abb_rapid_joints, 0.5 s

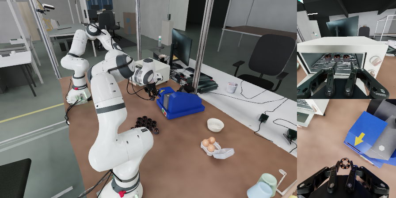R joints 88 36 -44 -103 34 143 2, 473 4 149, 22 16 -96, 45 -89 -4, 44. L joints 41 37 -52 -137 157 111 -146, 655 464 135, 94 21 -25, 22 -98 1, 52. Camera -126 -927 853, 43 71 -55, 86 -52 0
T_ROB_R: MoveAbsJ [88.2,36.4,-44.4,-103.5,33.8,142.6,2.2], vmax, fine, tool0;
T_ROB_R: g_MoveTo 43.5;
T_ROB_L: MoveAbsJ [40.9,37.2,-51.8,-136.8,157.0,111.4,-145.6], vmax, fine, tool0;
T_ROB_L: g_MoveTo 52.1;

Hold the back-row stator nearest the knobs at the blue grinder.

T_ROB_R: MoveAbsJ [92.2,44.0,-50.6,-96.9,31.3,137.0,25.1], vmax, fine, tool0;
T_ROB_R: g_MoveTo 3.4;
T_ROB_L: MoveAbsJ [35.8,43.5,-45.2,-125.7,159.8,118.8,-143.2], vmax, fine, tool0;
T_ROB_L: g_MoveTo 52.3;
